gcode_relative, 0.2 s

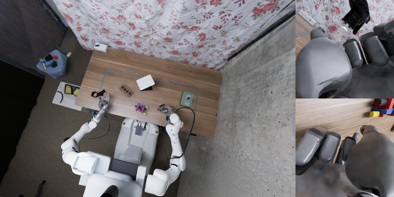R 476 -145 100, -22 74 -63, -69 34 64, 10, tips -23 -160 231, -22 -177 230, 0 -139 141, 17 -145 132, 34 -150 121. L 465 410 98, 81 50 29, 47 -86 18, 59, tips -48 135 236, -48 208 235, -8 139 139, 10 147 132, 30 150 125. Camera 310 -83 1305, 19 5 -98, 25 -97 0

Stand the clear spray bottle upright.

T1 G91 G1 X0.0 Y0.0 Z0.0 A0.0 B0.0 C0.0 S10.2
T2 G91 G1 X-0.6 Y-0.2 Z-4.4 A0.0 B0.0 C0.0 S15.3
